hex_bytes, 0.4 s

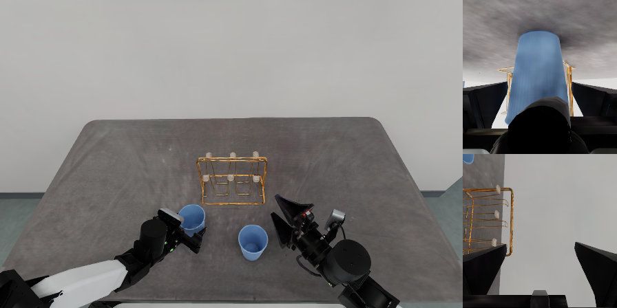R 96 524 280, -58 0 82, 3 -100 1, 87. L -138 719 337, 48 50 72, -84 1 55, 88. Camera 788, -2 76 65, 100 2 0

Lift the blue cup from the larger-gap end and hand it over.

8008008008008008000007EE7DF7FE81E8037FFA2B
